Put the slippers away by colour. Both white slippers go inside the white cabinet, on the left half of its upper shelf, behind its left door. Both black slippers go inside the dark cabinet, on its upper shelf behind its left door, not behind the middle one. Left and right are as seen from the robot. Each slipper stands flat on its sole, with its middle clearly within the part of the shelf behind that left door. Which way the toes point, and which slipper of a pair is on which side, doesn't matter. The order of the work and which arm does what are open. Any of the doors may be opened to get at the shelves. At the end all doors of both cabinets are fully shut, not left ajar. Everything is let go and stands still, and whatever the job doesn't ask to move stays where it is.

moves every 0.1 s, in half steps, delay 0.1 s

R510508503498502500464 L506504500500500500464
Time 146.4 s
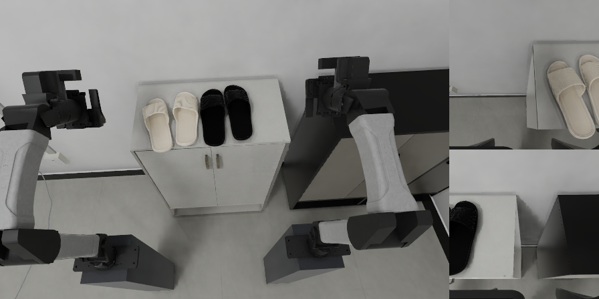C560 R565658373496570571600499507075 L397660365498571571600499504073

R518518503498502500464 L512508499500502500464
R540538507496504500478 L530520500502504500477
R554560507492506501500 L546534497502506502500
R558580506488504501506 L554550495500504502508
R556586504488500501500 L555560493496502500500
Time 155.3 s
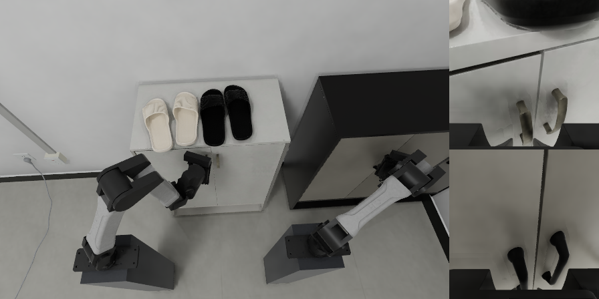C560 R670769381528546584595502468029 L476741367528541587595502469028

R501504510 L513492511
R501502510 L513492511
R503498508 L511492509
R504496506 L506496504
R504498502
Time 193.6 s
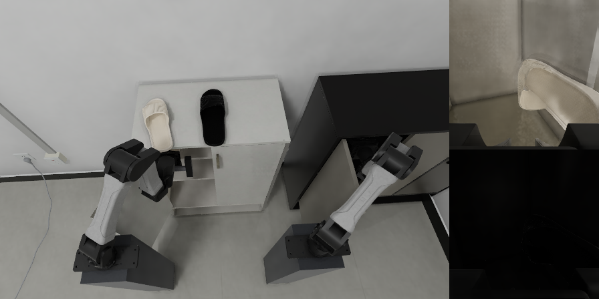C560 R624745404493530595498595469031 L425745390494535593501594465030

R507450490509496491500 L503466492506496494500
R506450492509496491500 L504466494506496494500
R506450494511496491500 L504466496506496494500
R506452494511496491500 L502466496506496494500
R506452494509496491500 L504466496506496494500
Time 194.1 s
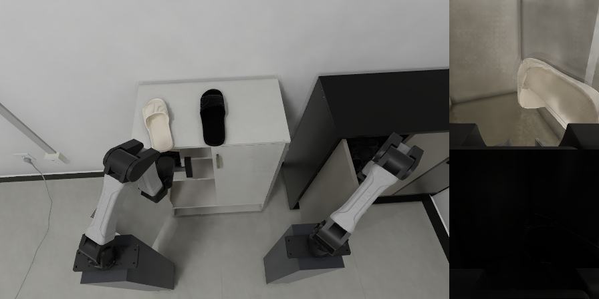C560 R624744404493530595498595469031 L425745389493536593501593464030

R508456499509496491500 L504470500506496494500
R508466503508498493500 L502482500
R502484502504498496500 L498496498
L496504496
R498504500 L498506498
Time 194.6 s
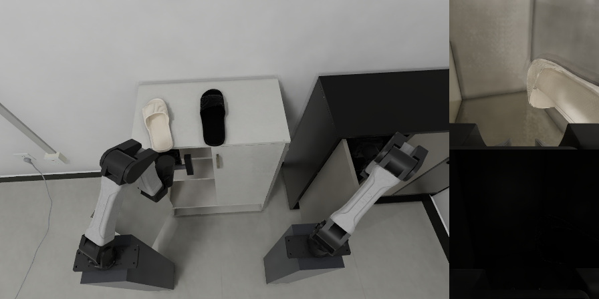C560 R625738403493527596502596473031 L426740389492532594504595468030

R500504500
R500504500
R500504500
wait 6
R500504500
R500504500
R500504500
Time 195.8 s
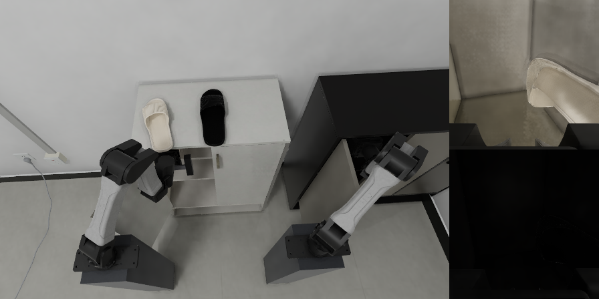C560 R625737403492526596503596474031 L425741389492532594504595468030

R500504500
R498504500
R500506500
R499502486498502498500 L503500490498500498500
R500498474496502496500 L505498480498498494500
R499488448495502490500 L511492455497496482500
R504466430495502482500 L512484431498492472500
R511442427500502474500 L513474423500488466500
R508424432502498466500 L513462429507482458500
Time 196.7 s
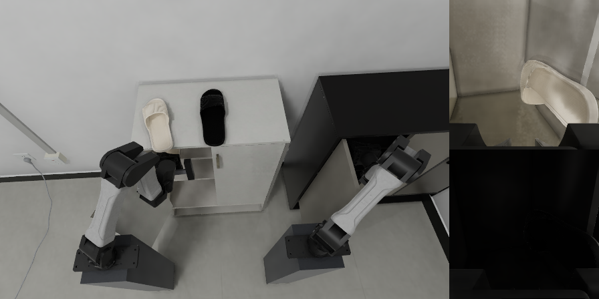C560 R623740394495531595504595469031 L428741381495535593510593465030

R500426436500496462500 L506462430507480454500
R488430435499494460500 L498464436507478454500
R482432435497492460500 L496468444507478454500
R483446447496494466500 L493476457506480462500
R479440455496492464500 L492476461506480462500
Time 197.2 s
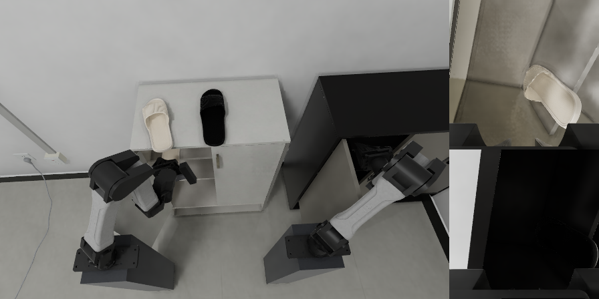C560 R624726382502529596526592471031 L431734370496533594534589470030

R472438460497492460500 L490474461507480460500
R474452468496494470500 L490476469504484468500
R473446480496494466500 L492474471506484464500
R467446490496496462500 L492474469507482460500
R471464490494498474500 L490482471504486470500
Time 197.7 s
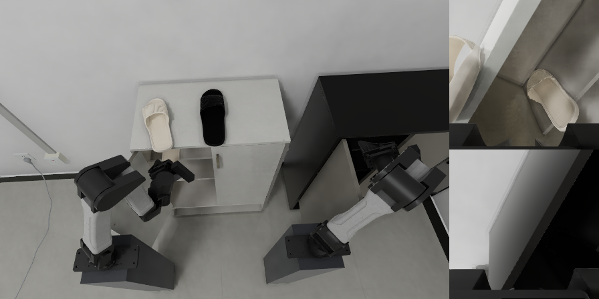C560 R621712376505525597552582476031 L432729365495529596557579479030

R460462499494496468500 L492478473506484468500
R454466503492496463500 L490476473506484464500
R435466506491494457500 L490472469509482458500
R429462510493492453500 L490466471511482453500
R431474514491492451500 L490468473511482453500
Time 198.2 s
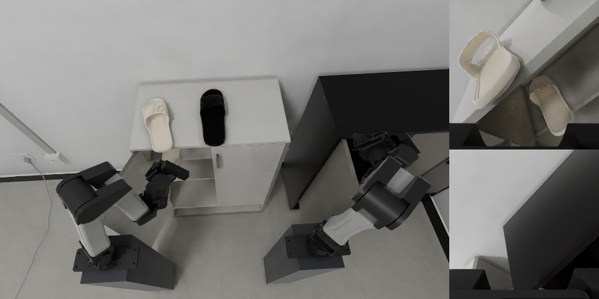C560 R611700378504521598574565483031 L432723361494525597575565488030

R433492514487494453500 L490470473509482452500
R431508516485494453500 L490470473509482452500
R431514514483494453500 L492470475509484452500
R431518512483494453500 L489472477509484452500
R433518512483494451500 L489476477509484452500
